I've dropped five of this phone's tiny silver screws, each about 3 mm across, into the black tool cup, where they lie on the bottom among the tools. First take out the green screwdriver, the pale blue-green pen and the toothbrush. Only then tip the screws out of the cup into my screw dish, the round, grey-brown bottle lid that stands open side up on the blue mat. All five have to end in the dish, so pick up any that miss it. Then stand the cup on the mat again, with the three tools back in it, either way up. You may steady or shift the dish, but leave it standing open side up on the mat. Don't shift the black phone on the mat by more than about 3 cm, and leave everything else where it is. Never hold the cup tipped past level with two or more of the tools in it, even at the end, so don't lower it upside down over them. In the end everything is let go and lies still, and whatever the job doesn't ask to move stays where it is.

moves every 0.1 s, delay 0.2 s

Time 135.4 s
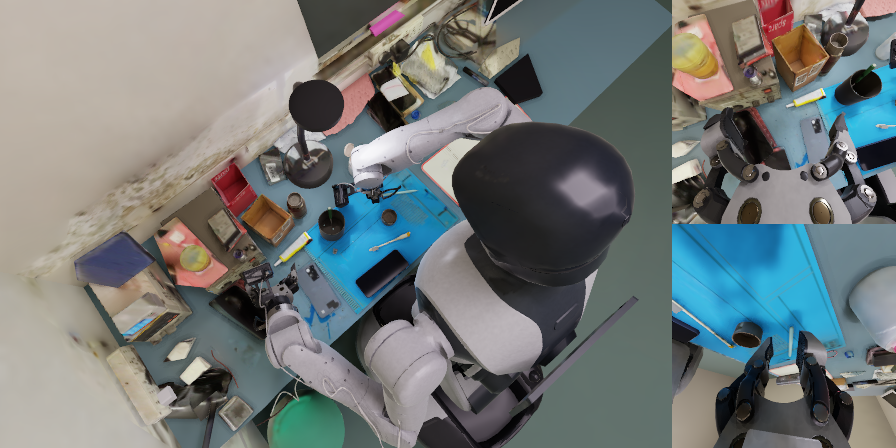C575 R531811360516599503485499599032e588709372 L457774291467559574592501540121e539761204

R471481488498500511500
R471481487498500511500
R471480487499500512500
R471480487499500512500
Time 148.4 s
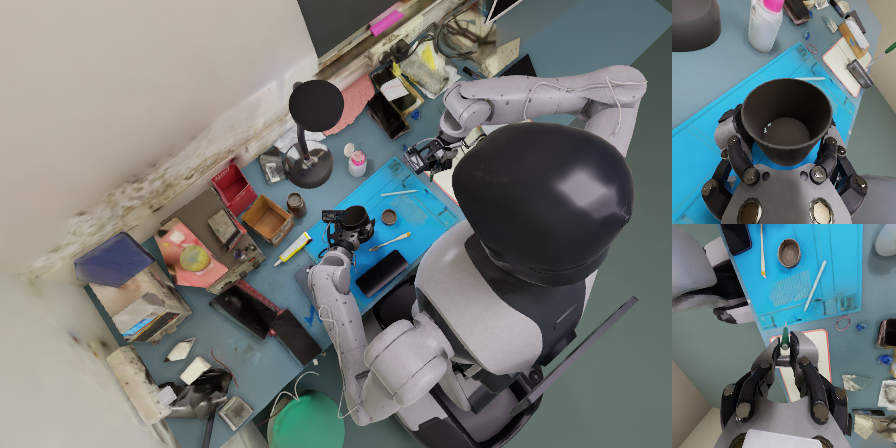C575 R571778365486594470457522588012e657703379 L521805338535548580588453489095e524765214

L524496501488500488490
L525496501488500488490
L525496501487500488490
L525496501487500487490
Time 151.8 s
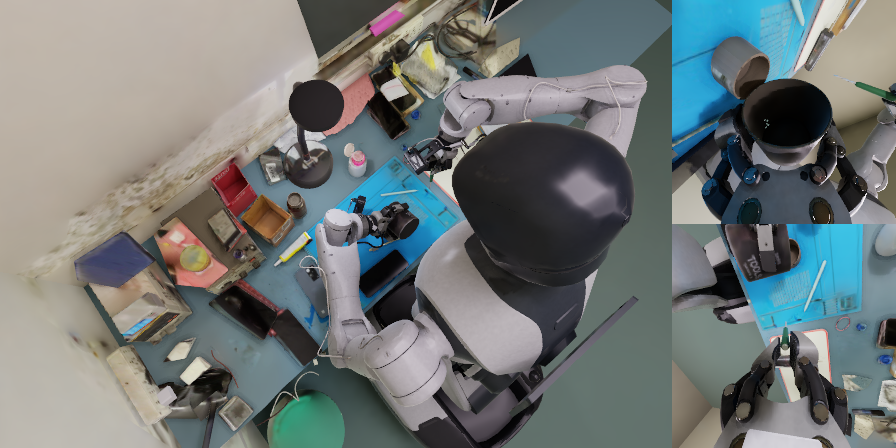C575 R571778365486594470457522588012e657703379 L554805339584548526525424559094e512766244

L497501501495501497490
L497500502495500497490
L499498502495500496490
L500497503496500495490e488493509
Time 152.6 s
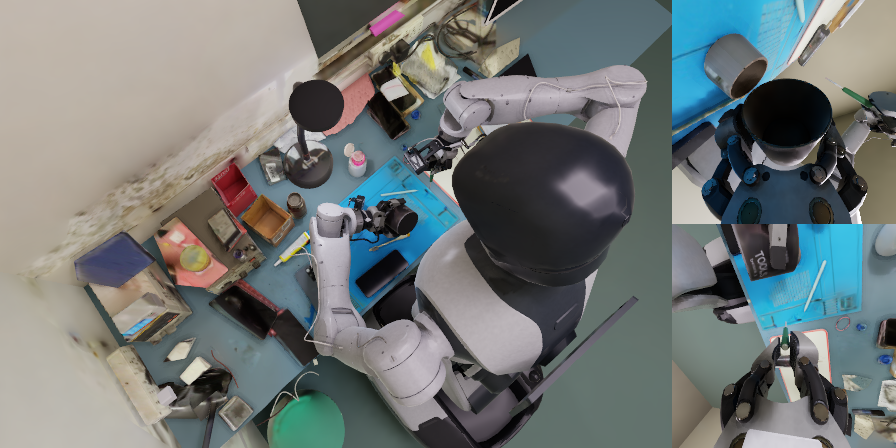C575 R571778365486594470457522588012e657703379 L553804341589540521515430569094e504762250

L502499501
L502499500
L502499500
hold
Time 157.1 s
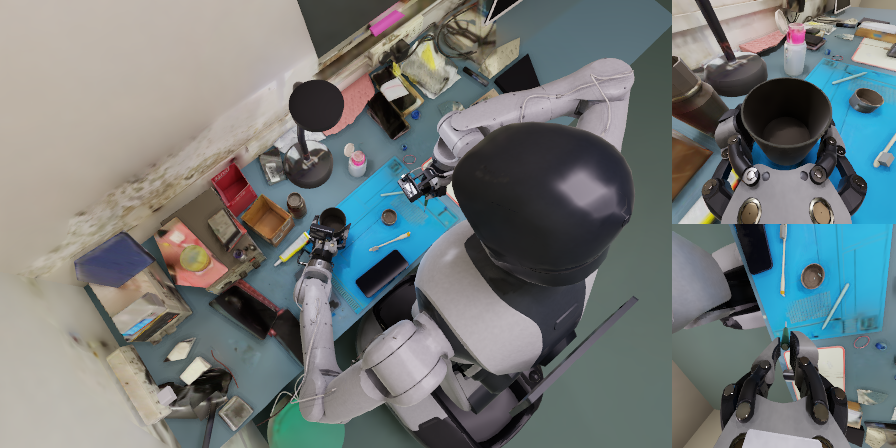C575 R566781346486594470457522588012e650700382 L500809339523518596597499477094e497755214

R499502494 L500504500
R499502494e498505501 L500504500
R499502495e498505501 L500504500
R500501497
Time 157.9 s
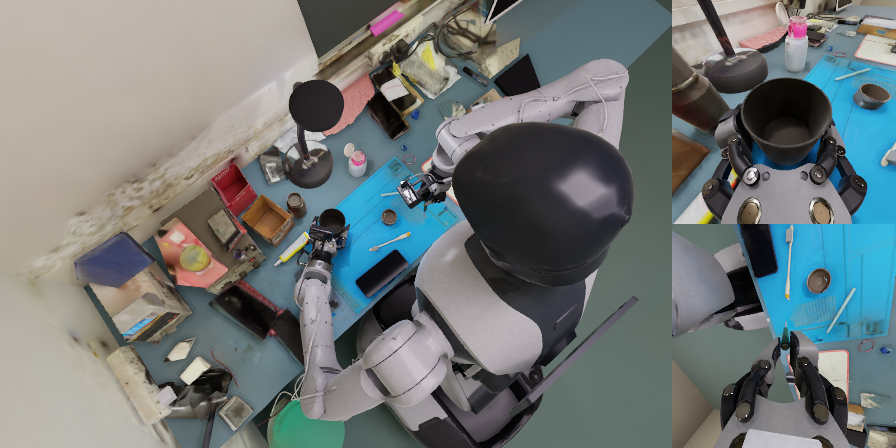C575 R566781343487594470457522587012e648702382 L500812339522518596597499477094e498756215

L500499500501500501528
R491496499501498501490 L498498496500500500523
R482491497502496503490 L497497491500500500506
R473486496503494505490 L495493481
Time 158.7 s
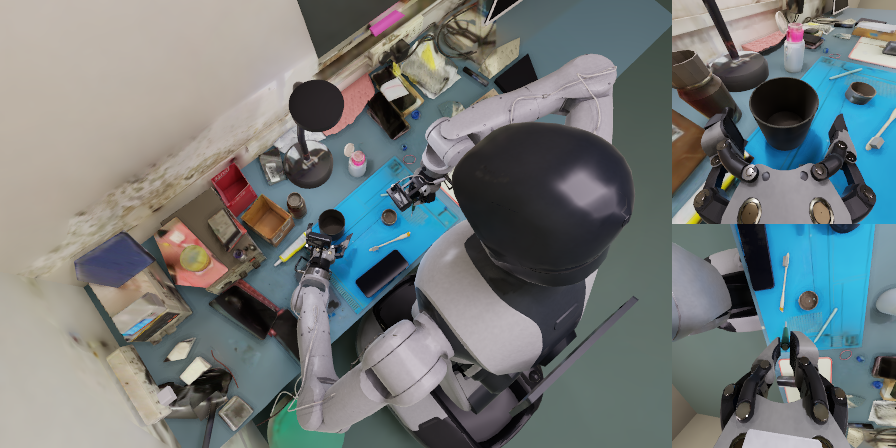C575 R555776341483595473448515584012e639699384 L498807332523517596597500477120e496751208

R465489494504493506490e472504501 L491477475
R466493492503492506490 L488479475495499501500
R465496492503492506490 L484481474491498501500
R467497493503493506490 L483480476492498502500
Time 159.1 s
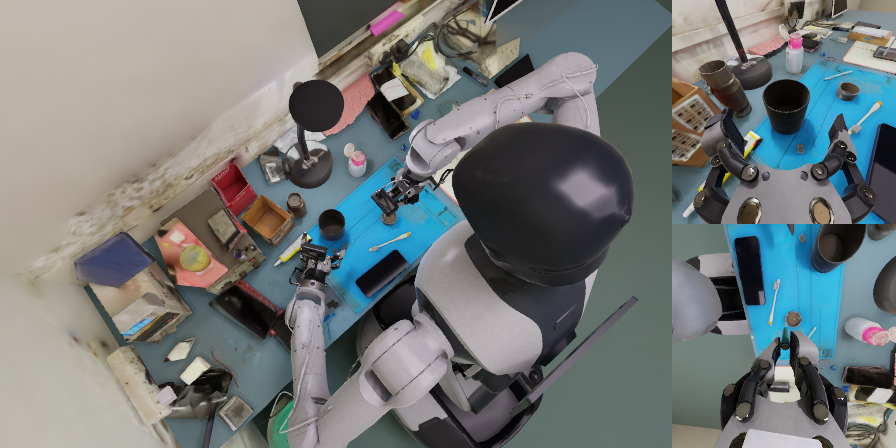C575 R541771339477594476439505579012e628699385 L495799322522519596598500478120e492741199

R467500493504492506490 L484481476491499503500e487458484
R466503493504492506490 L482482475490499503500e484451488
R467504492503493506490 L482482476491498502500
R467507492503493505490e474513494 L483483475490498502500
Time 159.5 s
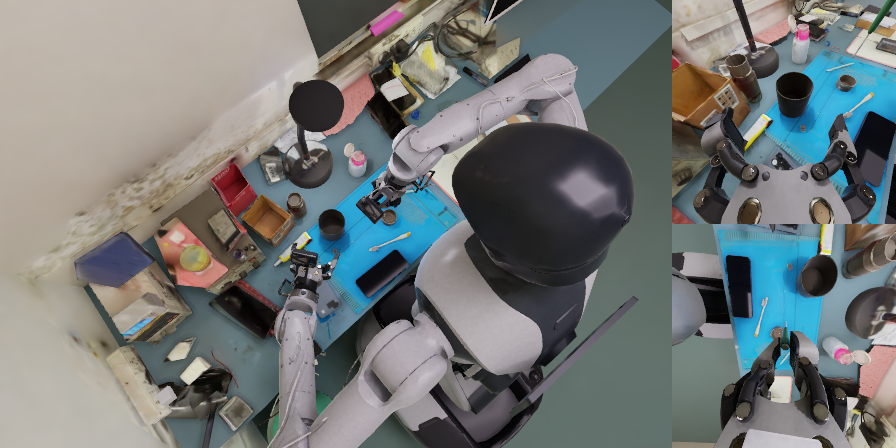C575 R527770337471593479430495572012e617700384 L487791312518532593598499481120e485723192

R466510492504492505490e473516493 L484483474489499503500
R467511491503492506490 L486484475489500503500
R476508493502494504490 L488487476489500502500
R485506495501497502490 L488490477490500502500
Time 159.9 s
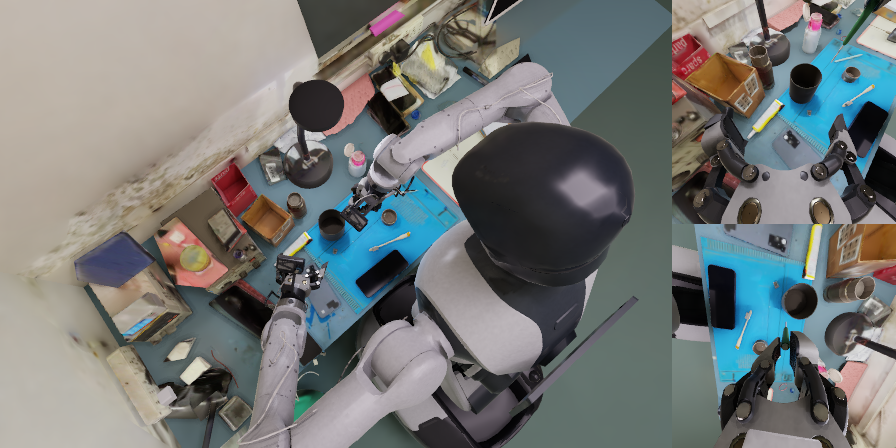C575 R513773334465592480424484563012e607703382 L479783303513544589599499486120e475695198

R489505497501498502490 L488489482493500502500
R492505498 L491491486494499502500
R494504498500498500490 L492492490495499502500
R496503498 L496495494
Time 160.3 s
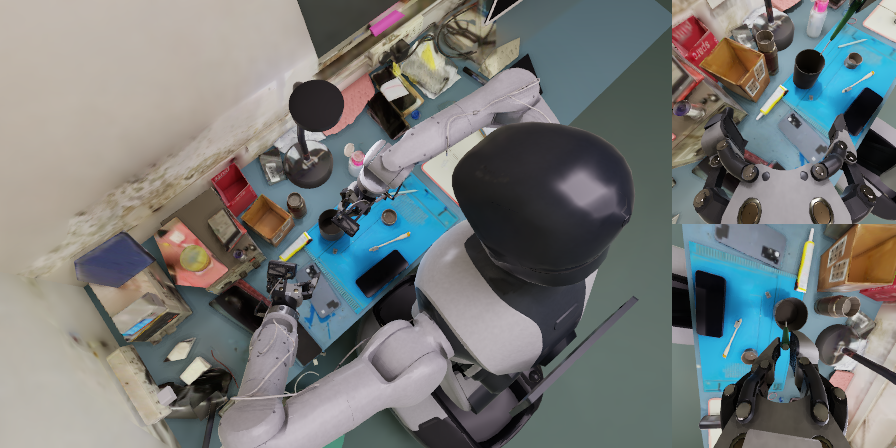C575 R507775333462590481422480559012e601705380 L474778295511555583599499487120e473673210

R499502500 L496496495498500501500
L497496495
L496495496498500501500
L497496495
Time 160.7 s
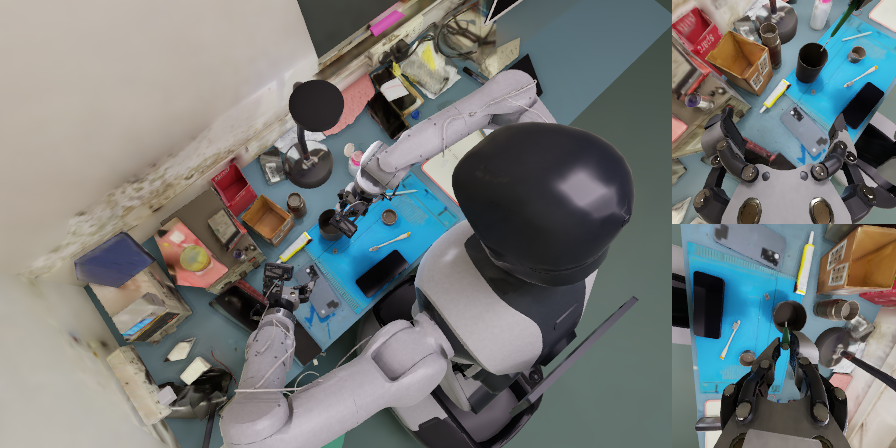C575 R505776332462590480421480558012e600706379 L472776292509558581599500488120e474667212

L497496496498500500500
L497497496
L496497496498500501500
L497498497
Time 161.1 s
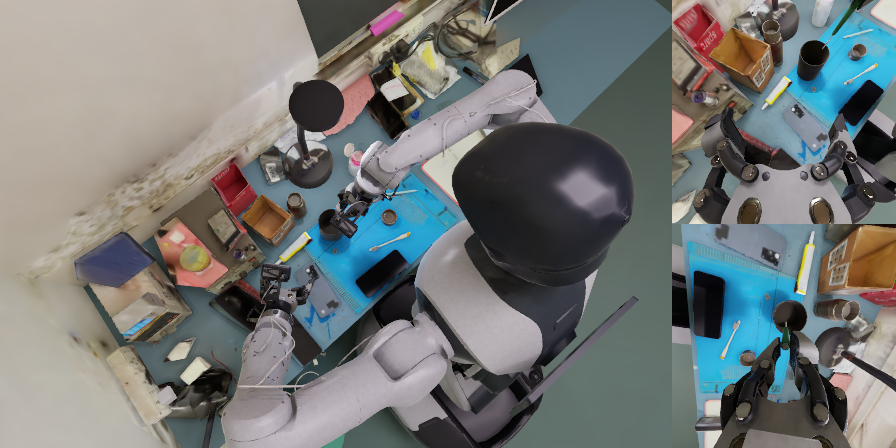C575 R505776332462590480421480558012e600706379 L471775290509560579599500489120e476664214

hold
hold
hold
hold
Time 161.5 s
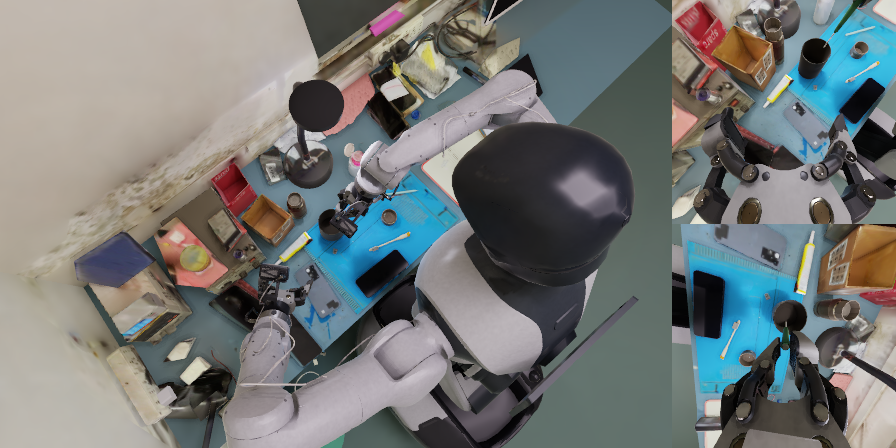C575 R505776332462590480421480558012e600706379 L470774290509561578599500489120e476662214

R499506499
R499512498
R500525497
R499532497
R501527497
R501522497
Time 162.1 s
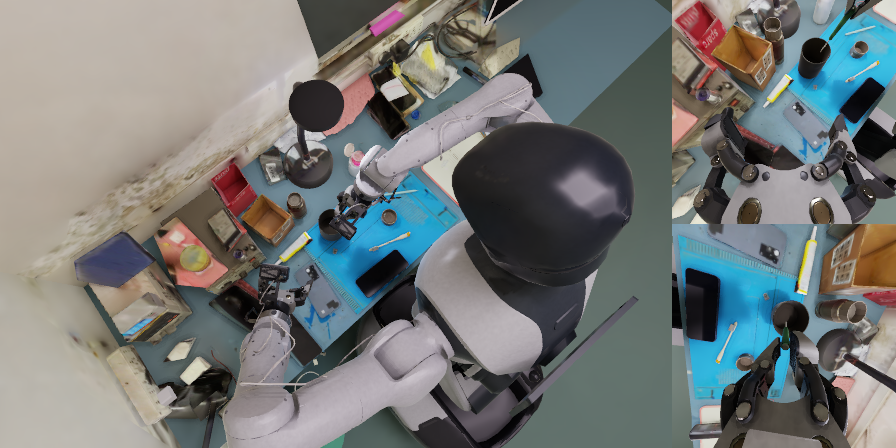C575 R505783332462590480421479558012e599709379 L470774290509561578599500489120e476662214

R499519498e500516497
R500518498e500516497
R500514497
R500511498
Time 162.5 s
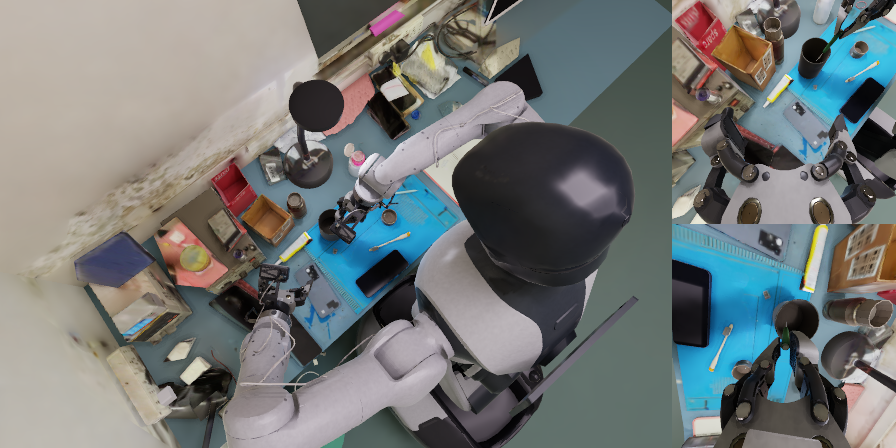C575 R505792332462590481421479558012e599714377 L470774290509561578599500489120e476662214

R500509499
R500507499
R500506499
R500506499
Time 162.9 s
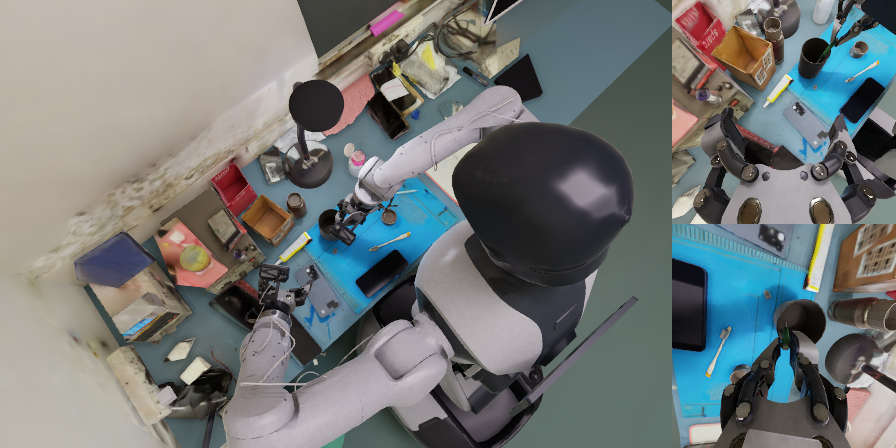C575 R505796332462590480421480558012e598717377 L470774290509561578599500489120e476662214

R499506499
R499506499
R500504498
hold
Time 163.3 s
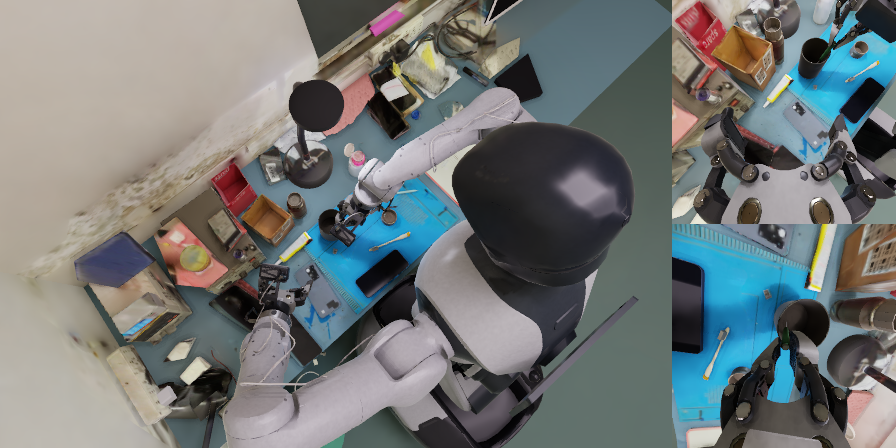C575 R505799332462590480421480558012e598719376 L470774290509561578599500489120e476662214

hold
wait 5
R500499500501500501519
R500499500501501501519
R502495501500501500515
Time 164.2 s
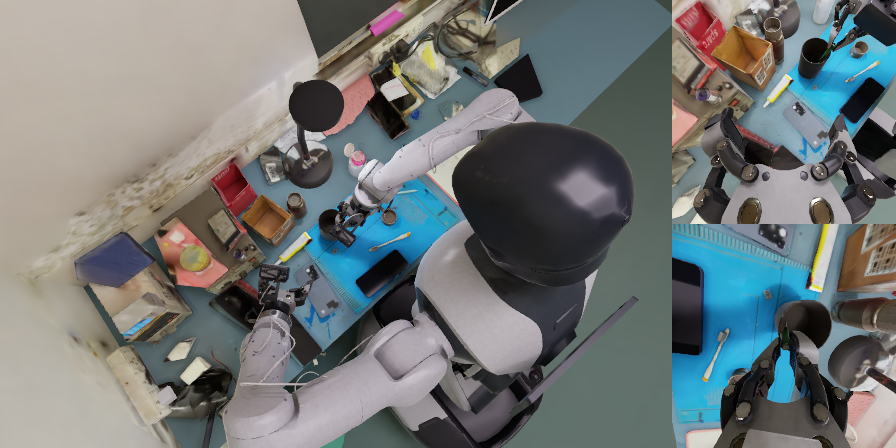C575 R505800331462590480421479558013e598719376 L470774290509561578599500489120e476662214

R503490501
R507479504500501499500
R513472506501503498500
R519486514502508496500
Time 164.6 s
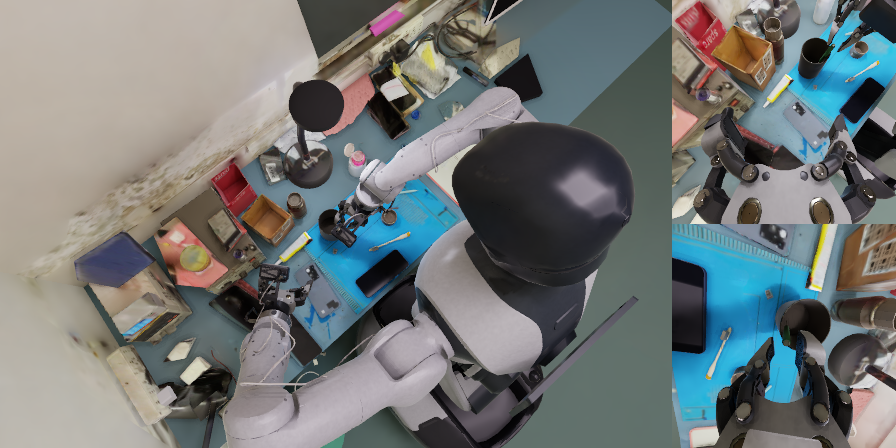C575 R506797331463591480422480559029e599718377 L470774290509561578599500489120e476662214

R524503519502512493500
R517507514502508494500
R516509513502508494500e508507501
R522512517502512492500e510510502
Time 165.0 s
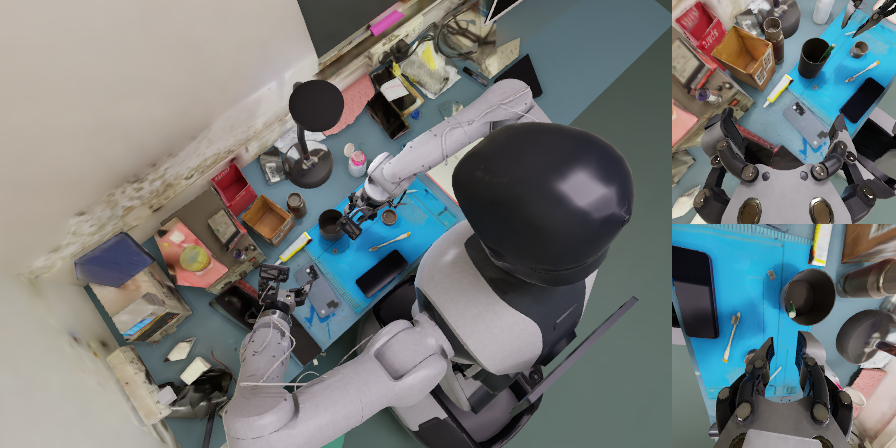C575 R514794337468594486427485567029e604715380 L470774290509561578599500489120e476662214

R518510512500510494500
R518510513501509494500
R523513517502512491500
R519511513501509493500
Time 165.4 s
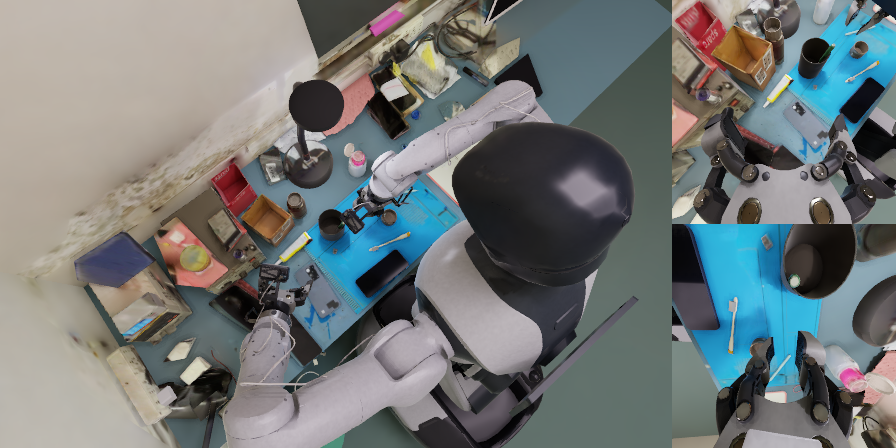C575 R522798342476597492436490576029e607717380 L470774290509561578599500489120e476662214

R518511514501509494500
R524514519502513491500
R519512515502510493500
R518511514502509493500
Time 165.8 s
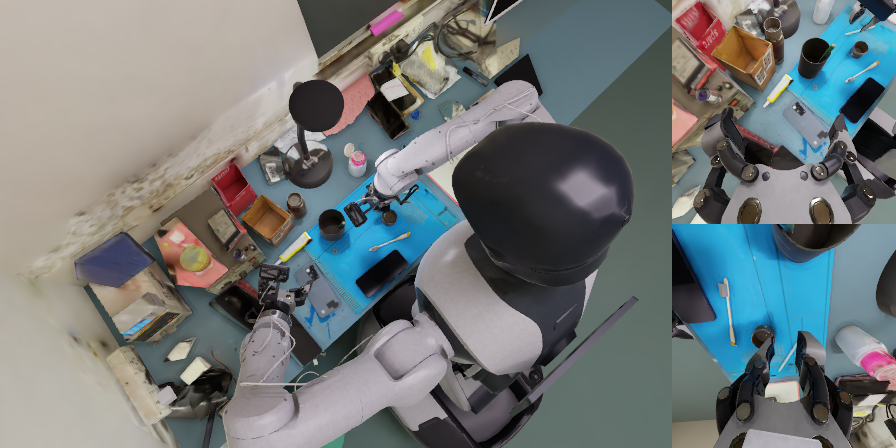C575 R530803348486599497447495585029e609718381 L470774290509561578599500489120e476662214

R524513518502512491500
R519511515501510494500
R519512515501510494500
R523513517502512491500
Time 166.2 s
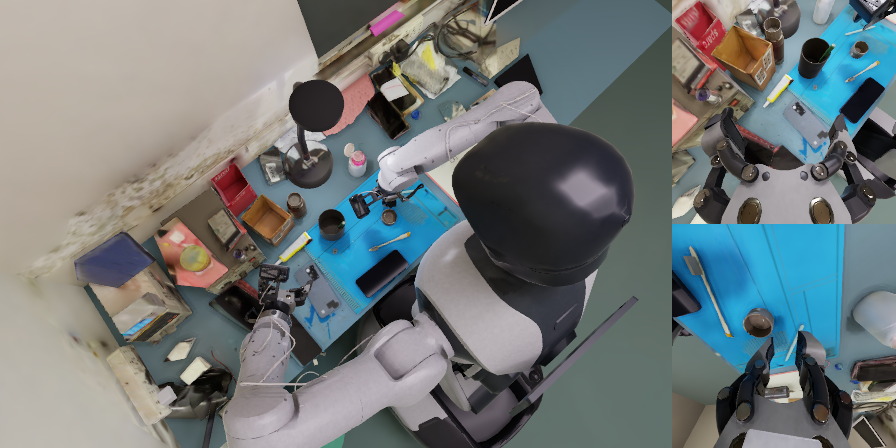C575 R539808355497600501459498591029e611719381 L470774290509561578599500489120e476662214

R519511515502510493500e499495501
R515509512502508495500e498493501
R514508514502507494500
R513507512501507495500
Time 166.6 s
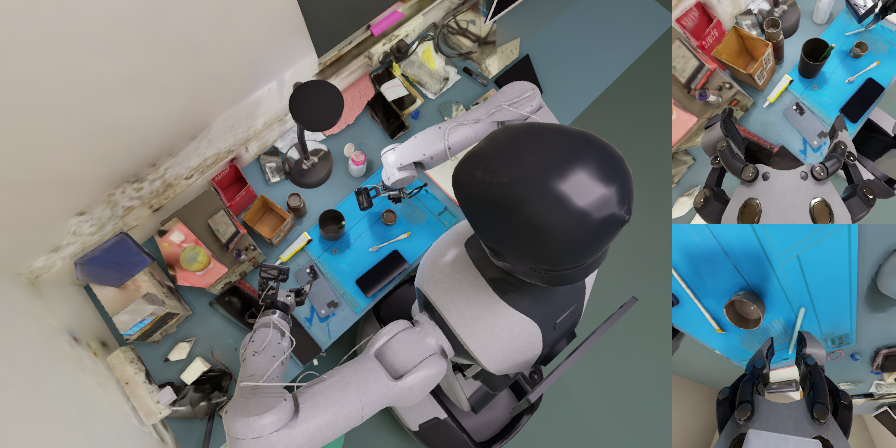C575 R546812360507600502473500596029e612719381 L470774290509561578599500489120e476662214

R510506509501506496500
R510505507501505496500
R506503504501503498500e495491501
R504503503501502499500e494489501
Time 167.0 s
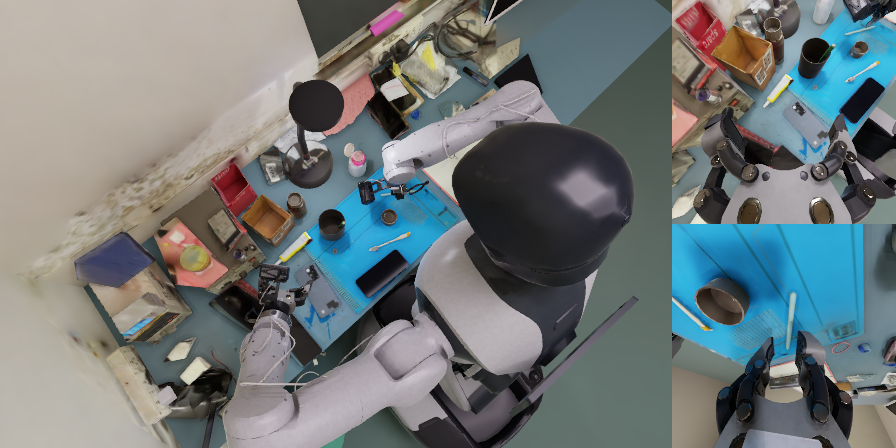C575 R551815364513599503481500598029e612719381 L470774290509561578599500489120e476662214

R504501506502502498500
R504502505501502498500
R504502504501502498500
R505502504501503498500
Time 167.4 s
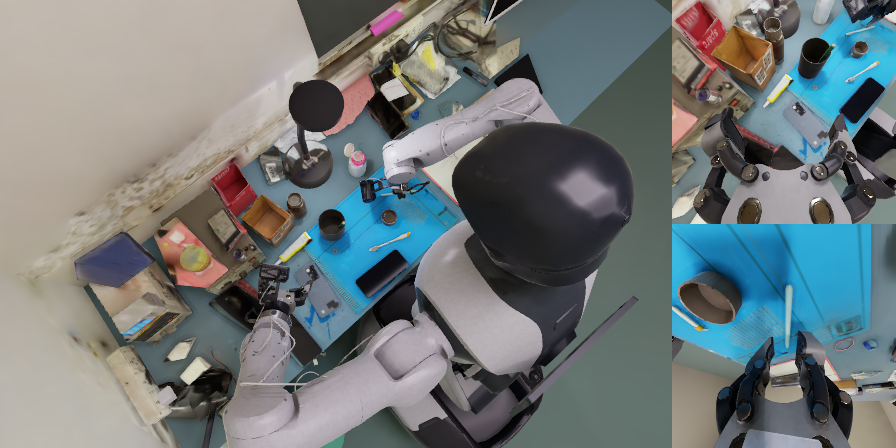C575 R553816365516599503484500599029e611716381 L470774290509561578599500489120e476662214

R505503503501503498500e497493500
R504502502e496491501
R500499503
R499499502
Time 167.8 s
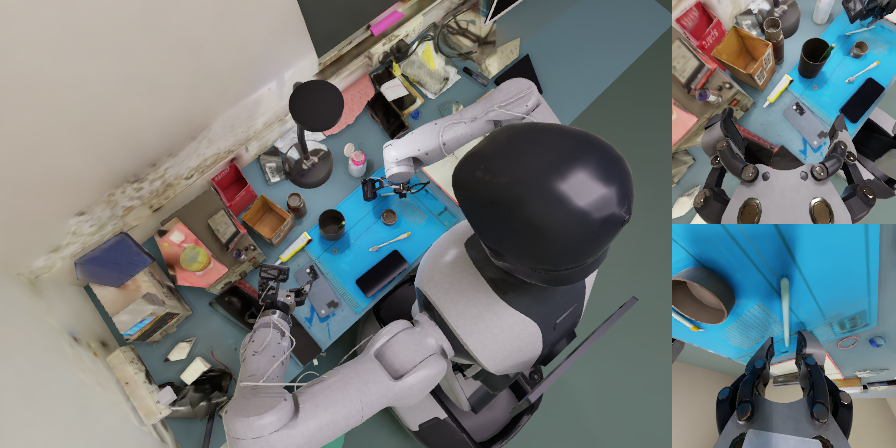C575 R555817366519598502487500599029e610716381 L470774290509561578599500489120e476662214

hold
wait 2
R494499500
R488500499
R482500497
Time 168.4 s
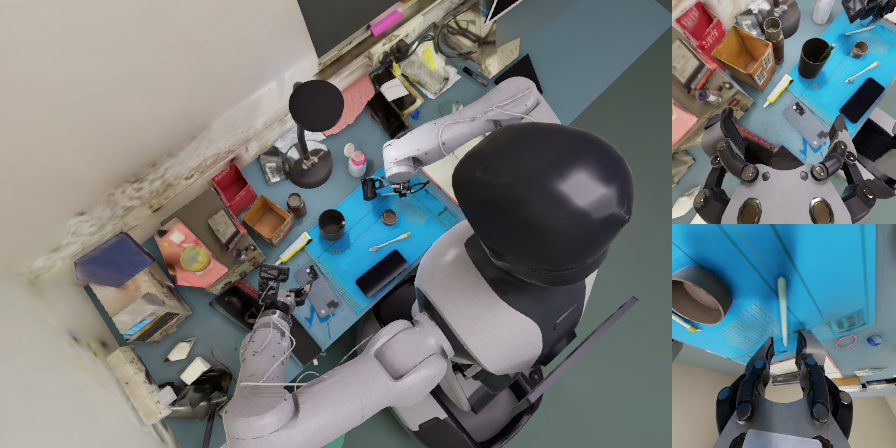C575 R555817367519598503488499599029e609715381 L470774290509561578599500489120e476662214

R482500495
R484500496
R487500497
R489500497e488494496
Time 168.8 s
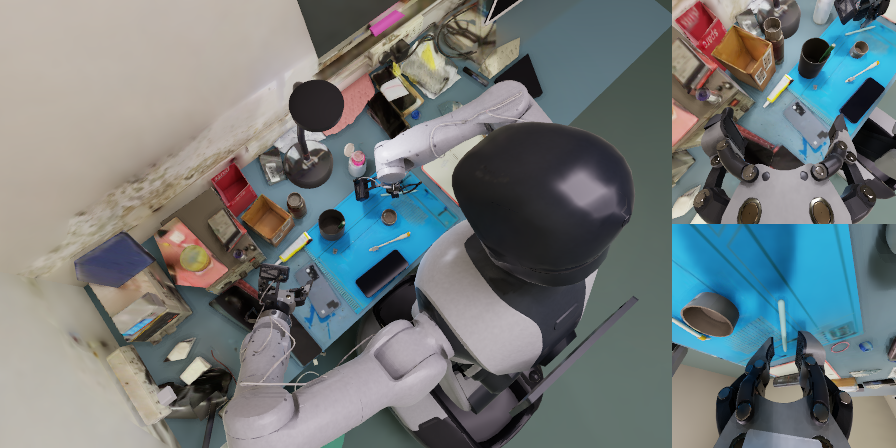C575 R549817366519598504488499599029e604715379 L470774290509561578599500489120e476662214

R493500497e490492497
R494499501
R494499500
R494500499
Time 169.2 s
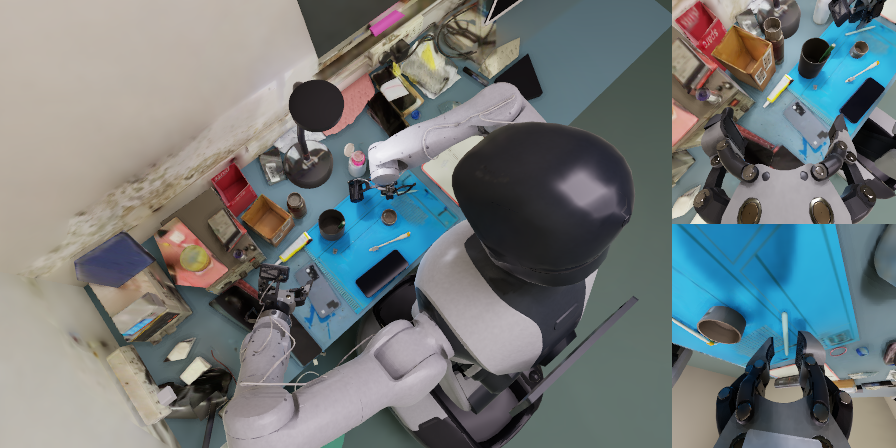C575 R545817365519598503488499599029e599714378 L470774290509561578599500489120e476662214

R494500498
R494500498
R496500498e495495498
Re497495499
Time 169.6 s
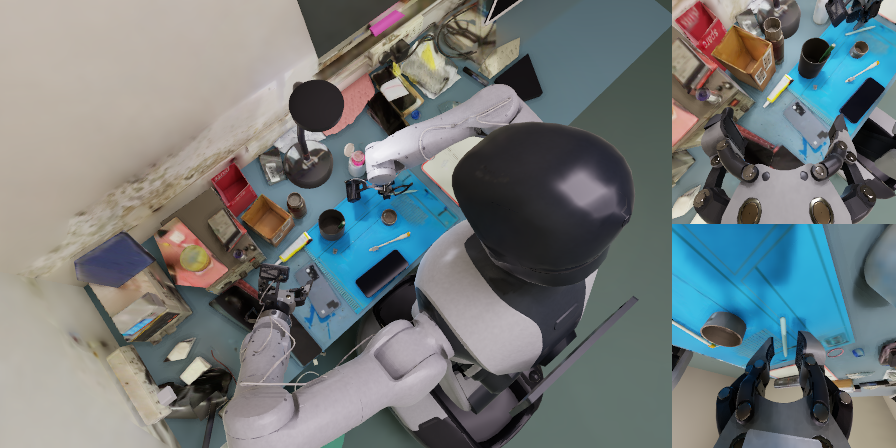C575 R542817365519598504488499599029e597714377 L470774290509561578599500489120e476662214

hold
hold
hold
R501505500499499500500
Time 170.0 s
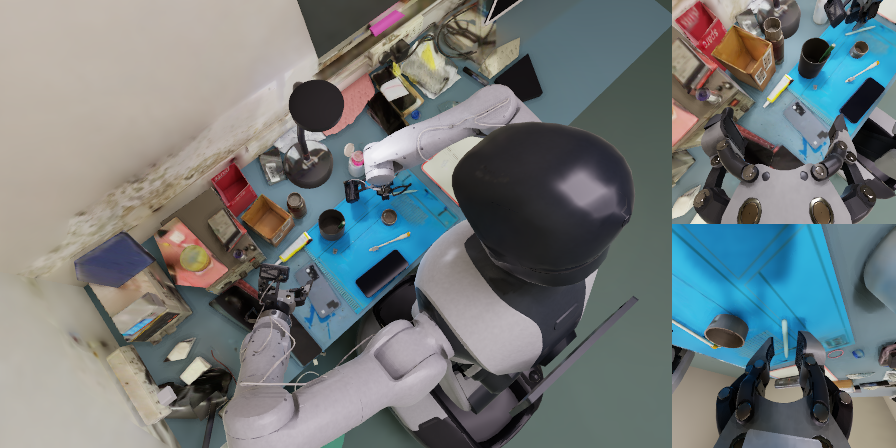C575 R542817365519598503488499599029e596714376 L470774290509561578599500489120e476662214

R501509500
R501510500
R501508499
R501507499
R501507500
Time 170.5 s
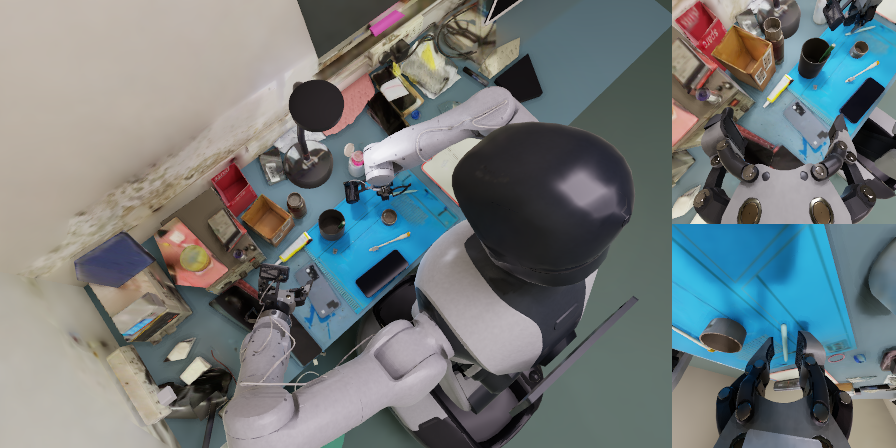C575 R542820365519598503487500599029e596715376 L470774290509561578599500489120e476662214

R501507500
R500507499
R500506499
R501503499
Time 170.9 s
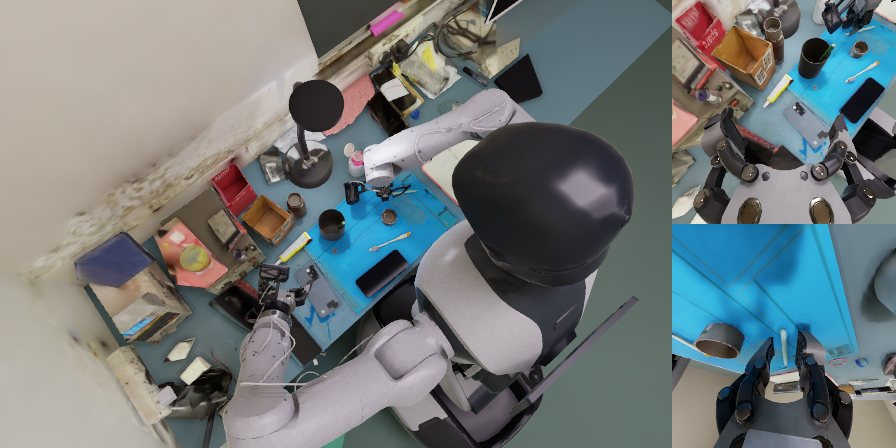C575 R542822365519598503487500599029e595716375 L470774290509561578599500489120e476662214

hold
hold
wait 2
R500501500500499500470
R500502500500499500470
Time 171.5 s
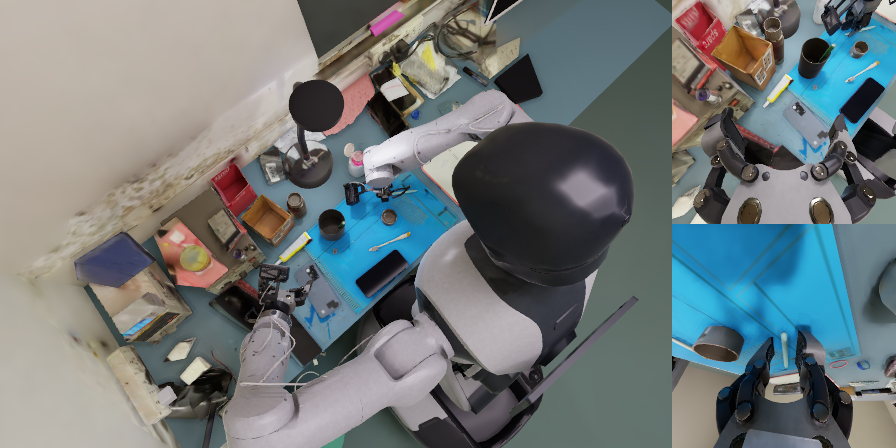C575 R542823365519598503487500599029e595717375 L470774290509561578599500489120e476662214

R500501500500500500483
R500501500500500500494
R499494500500500501494
R499487500500500501494
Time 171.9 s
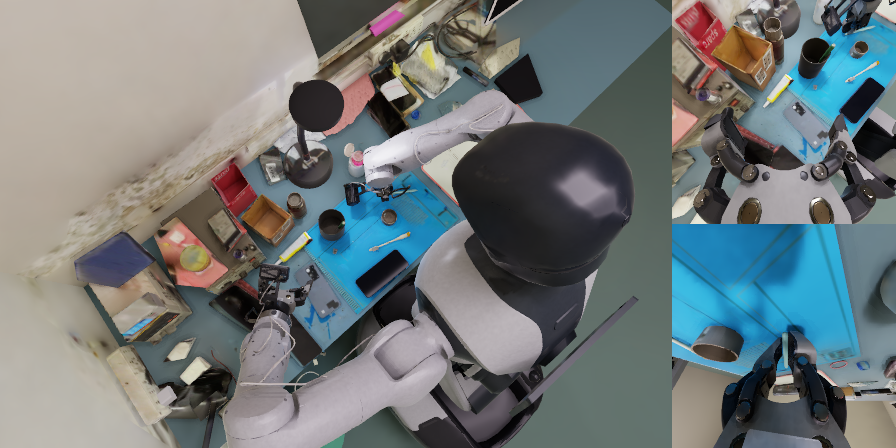C575 R542823365519598503486500599007e595717375 L470774290509561578599500489120e476662214

R489475498500500506494
R480467496499500511494
R473465495498499515494
R470467494499499517494
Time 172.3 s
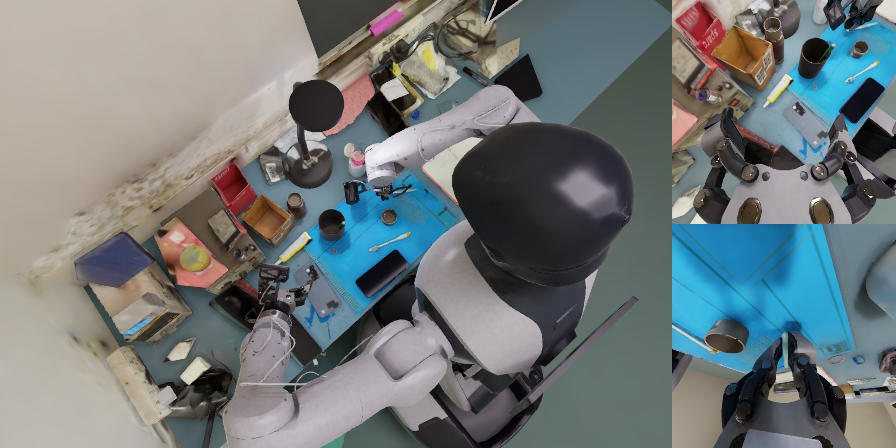C575 R540817364513599502486499599007e597714377 L470774290509561578599500489120e476662214

R469468493499499518494
R470467491498499519494
R471468491498500518494
R472468490498500518494
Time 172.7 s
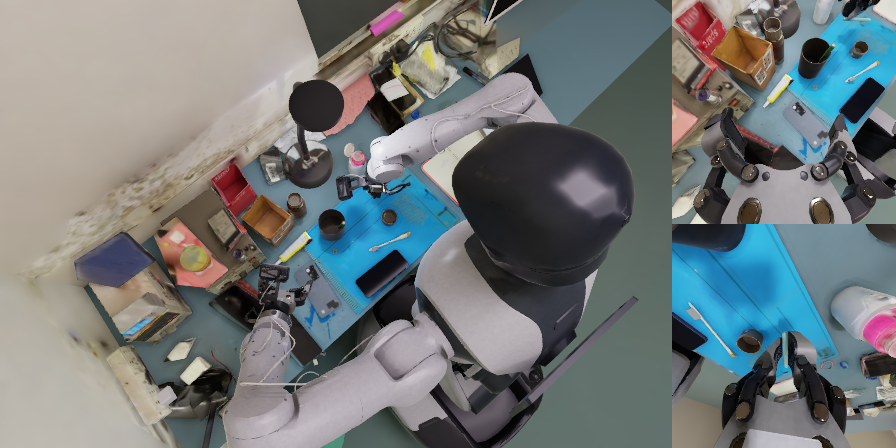C575 R527804361488599500485498599007e603709380 L470774290509561578599500489120e476662214

R472469488498499518494e516505504
R473470487499499518494e515508503
R475472483498499518494
R476472482497499518494
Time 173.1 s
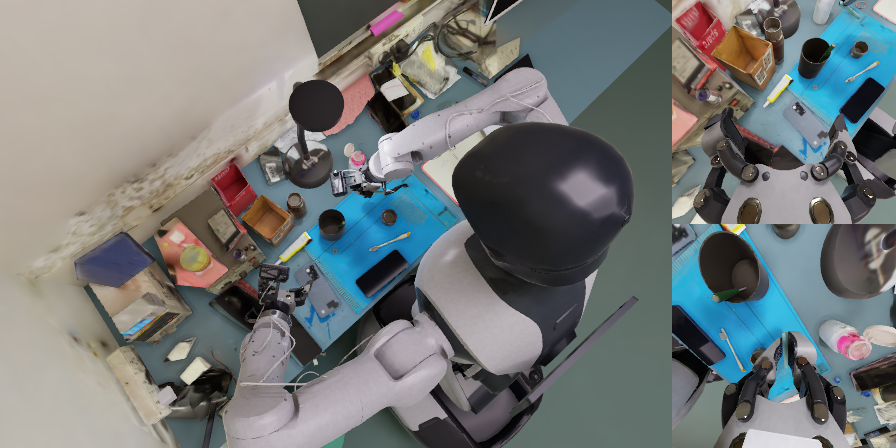C575 R515792356463593498485496599007e609708382 L470774290509561578599500489120e476662214

R477473482498499518494
R478475481498499517494
R480477477498499517494
R480478477498499518494
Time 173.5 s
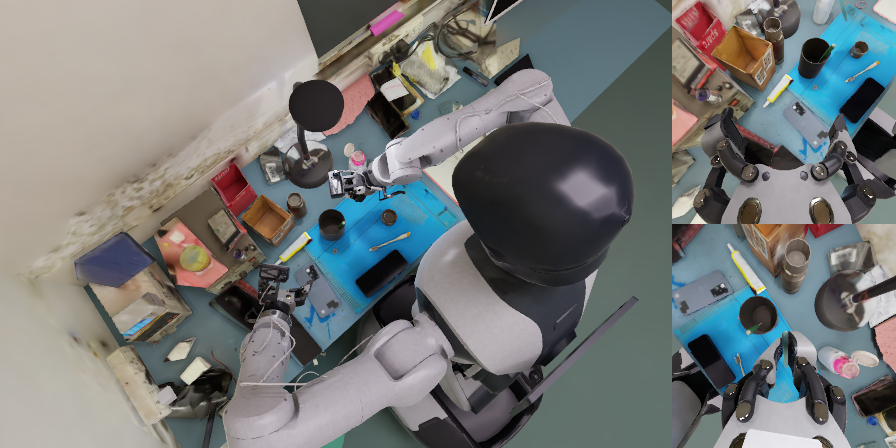C575 R504780349439579495485495599007e613711383 L470774290509561578599500489120e476662214

R482482475498499517494e502522496
R485486478498499515494e501523495
R490492482497499510494
R491496485498499508494
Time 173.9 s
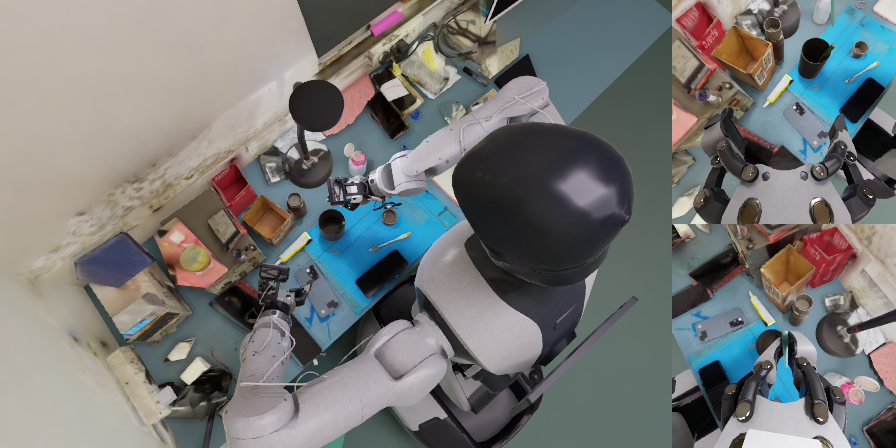C575 R496772341421561493485492599007e614717382 L470774290509561578599500489120e476662214

R490496486499500509494
R492499487499500508494
R494501489499499506494
R495501493499500504494
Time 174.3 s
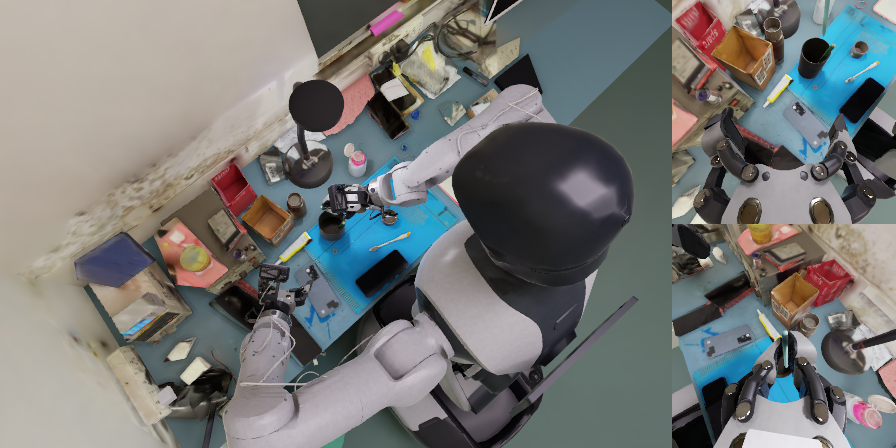C575 R492769335413549491485492599007e613723380 L470774290509561578599500489120e476662214

R496501495500500503494
R496502495500500503494
R496503495500500503494
R497503495499500503494
